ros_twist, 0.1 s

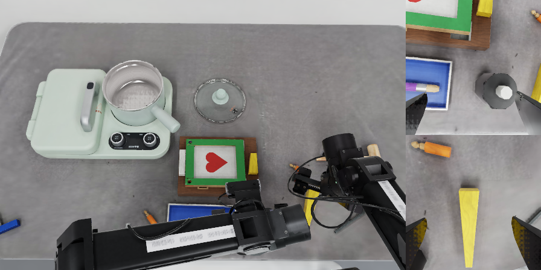R 225 -292 84, 15 -6 -99, -33 -94 0, 84. L 162 -112 123, 41 -13 -90, 7 -98 18, 85. Camera 8 12 849, 44 -2 -90, 1 -100 3

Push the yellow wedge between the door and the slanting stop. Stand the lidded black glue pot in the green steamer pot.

right_twist: {linear: {x: 0.000, y: 0.000, z: 0.000}, angular: {x: 0.00, y: 0.00, z: 0.00}}
right_gripper: {position: 0.085}
left_twist: {linear: {x: -0.019, y: -0.033, z: -0.026}, angular: {x: 0.13, y: 0.04, z: -0.05}}
left_gripper: {position: 0.085}
